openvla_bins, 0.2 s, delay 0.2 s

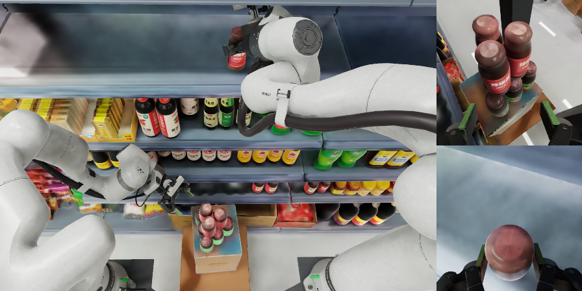R 57 -300 906, -36 -25 90, 89 -38 25, 57. L -130 244 1243, 65 67 37, -50 74 -46, 80. Camera 1025, 2 -52 -85

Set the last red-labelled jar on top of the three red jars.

129 131 126 128 128 128 119 113 124 121 127 126 125 239
